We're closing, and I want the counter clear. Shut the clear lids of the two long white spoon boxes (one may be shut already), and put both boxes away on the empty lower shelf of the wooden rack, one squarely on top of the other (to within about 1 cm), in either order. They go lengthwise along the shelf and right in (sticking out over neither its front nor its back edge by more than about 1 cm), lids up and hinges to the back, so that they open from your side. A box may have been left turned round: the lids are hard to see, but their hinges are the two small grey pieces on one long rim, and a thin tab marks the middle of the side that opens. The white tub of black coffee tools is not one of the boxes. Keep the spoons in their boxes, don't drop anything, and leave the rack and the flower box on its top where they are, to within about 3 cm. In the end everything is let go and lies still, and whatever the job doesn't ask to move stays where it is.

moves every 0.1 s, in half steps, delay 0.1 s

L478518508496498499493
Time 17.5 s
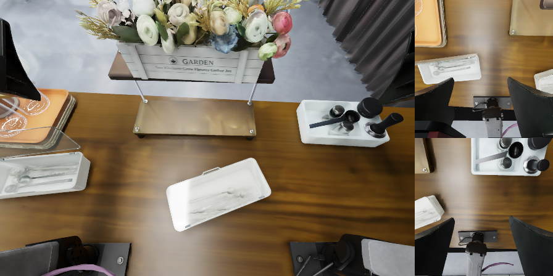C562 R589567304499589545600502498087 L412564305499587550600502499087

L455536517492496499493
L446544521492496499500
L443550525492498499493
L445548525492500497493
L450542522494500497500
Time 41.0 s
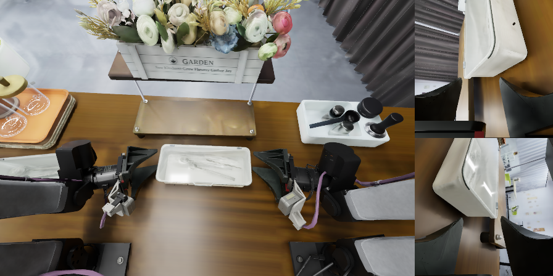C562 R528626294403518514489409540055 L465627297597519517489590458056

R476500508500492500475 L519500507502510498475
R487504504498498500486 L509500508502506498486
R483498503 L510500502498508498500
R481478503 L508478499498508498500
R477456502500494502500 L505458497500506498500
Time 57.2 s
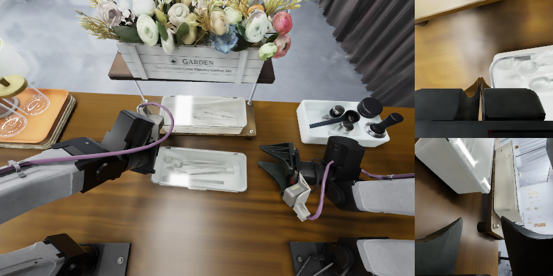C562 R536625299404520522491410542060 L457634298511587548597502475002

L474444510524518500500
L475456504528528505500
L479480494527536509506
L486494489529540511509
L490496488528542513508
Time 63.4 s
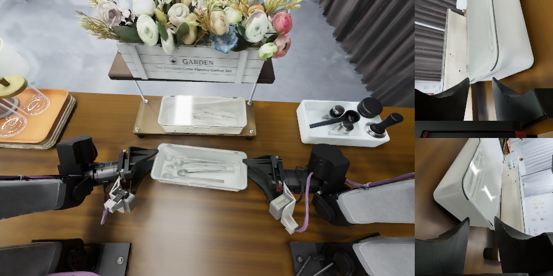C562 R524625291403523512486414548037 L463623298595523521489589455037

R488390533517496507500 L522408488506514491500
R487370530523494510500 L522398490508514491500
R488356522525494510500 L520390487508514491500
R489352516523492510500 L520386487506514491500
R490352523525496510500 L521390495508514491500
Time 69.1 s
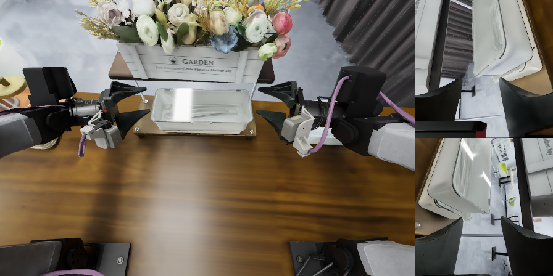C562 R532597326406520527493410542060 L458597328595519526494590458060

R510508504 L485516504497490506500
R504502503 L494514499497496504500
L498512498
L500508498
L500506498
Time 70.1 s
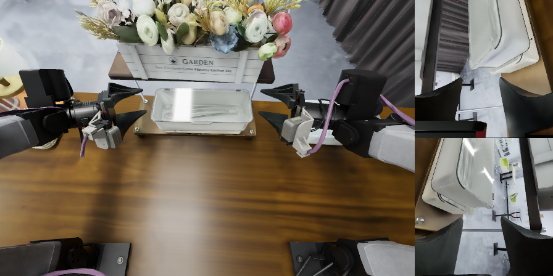C562 R533598327407522529493410543060 L456598328593522530492590457060

R505508470500504500500 L496510475498496498500
R510516443500510500500 L488518449500492498500
R512520427500512500500 L486518431498488500500
R505524426498516500500 L492510428500484498500
R496530428496518501500 L498512429500480498500
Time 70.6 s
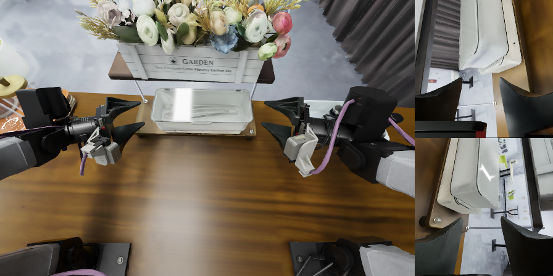C562 R535600315409520535495409540060 L454602318591521535494591459060

R490532429494520501500 L502524427492478497500
R474538437496522499500 L517530434494478499500
R465540445503526496500 L531534440502478500500
R470540464501526496500 L532532453500480502500
R476540496510528490500 L530534479505482507500
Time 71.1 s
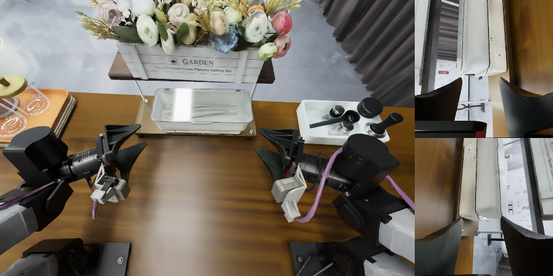C562 R527605298411518542498407536060 L459607302588519544497594465060

R475534518523526484500 L534528504520486512500
R469542525528522476500 L538532515528488517500
R469550525532520469500 L538542517527490521500
R469546529538518468500 L535542520530490523500
R466540531540518466500 L536534524536490524500
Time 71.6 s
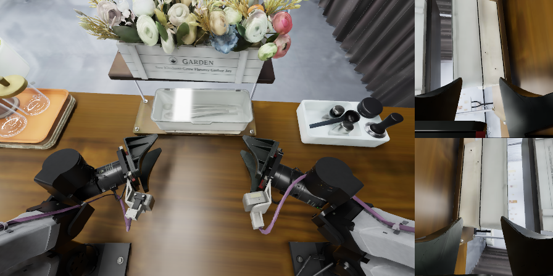C562 R518609300416514552493401515060 L469610302586515548490599487060

R479538549529516471500 L525530543527490521500
R488520571524512478500 L512524563517490517500
R493498578518508489500 L508500574513492508500
R494496568512502492500 L507478576516496503500
R493498556507498495500 L502478569512496500500
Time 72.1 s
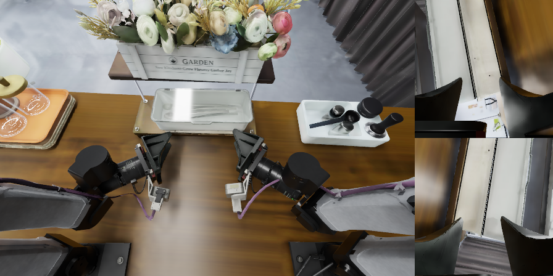C562 R517613312423517561482402504060 L473616312583519552480598496060

R489502553505496495500 L503482563508496499500
R487506551503494496500 L506486562
R489506551503494496500 L506486562
R488506534503494496500 L504486547
R486504520503494496500 L505486529
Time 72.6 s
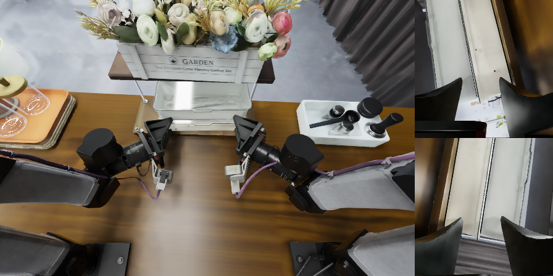C562 R517613321423516561482402503060 L473616321582519553479598497060

R486506510501494496500 L505486519
R488508508501496496500 L505486517
R490506509 L505486517
R490506509 L505486517
R493504485 L502488490
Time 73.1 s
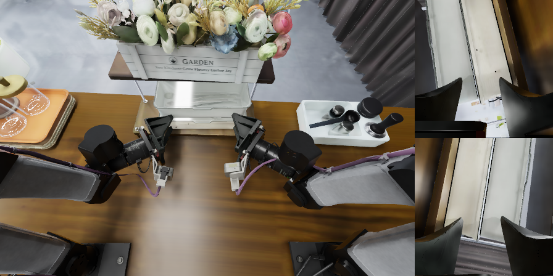C562 R516613321422517560481402503060 L473615322583518553480598498060

R495504459 L499492461
R508486432500500498512 L487476435502500500512
R518460416502500500512 L476460417500500500512
R530430418506502503521 L470436414504500499522
R536426419506504503515 L464430413507500497516
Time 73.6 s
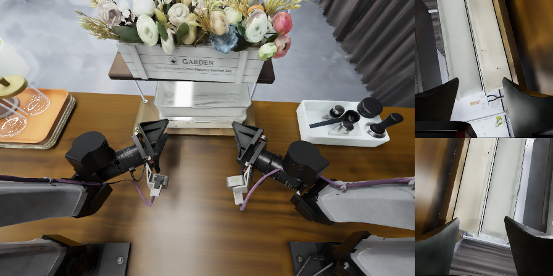C562 R517610309420520557478402504078 L470610312582520553479598496078

R526448446506506503509 L476452439507500497509
R515470474505506505500 L490476466509502497500
R509506493498506500500 L497510483
R509516495496506499500 L496522485
R507514493 L498522486
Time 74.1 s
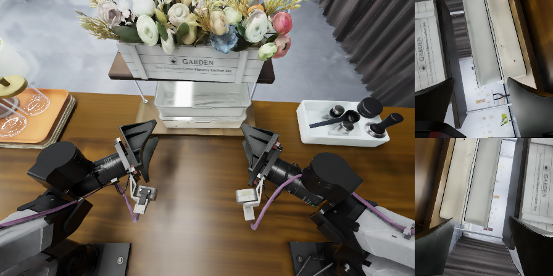C562 R520602303421516559480402500086 L467601306583515554481598501086

R507514493 L498522486494500501500
R505508497 L500514490
L499504494
hold
hold
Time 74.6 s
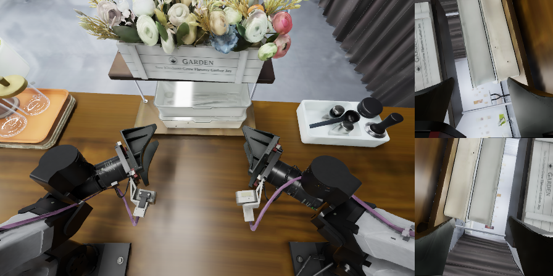C562 R521604303422517560480402502086 L467604304583517553480598499086

hold
hold
hold
hold
hold
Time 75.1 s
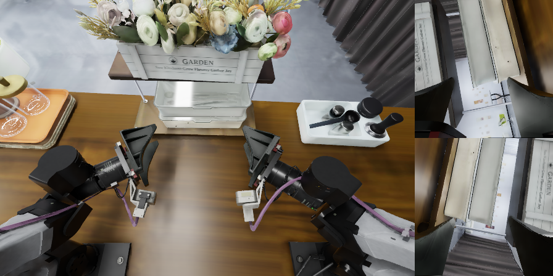C562 R521604303422517560480402502086 L467604304583517553480598499086

hold
hold
hold
hold
hold
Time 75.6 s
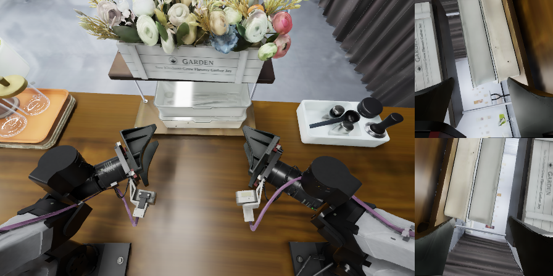C562 R521604303422517560480402502086 L467604304583517553480598499086

hold
hold
hold
hold
hold
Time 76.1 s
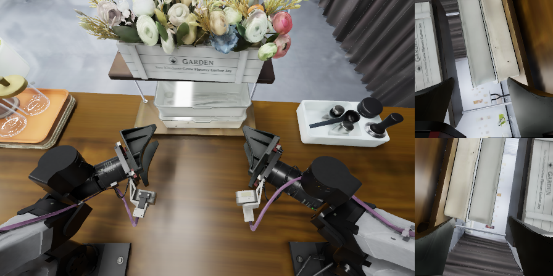C562 R521604303422517560480402502086 L467604304583517553480598499086

done
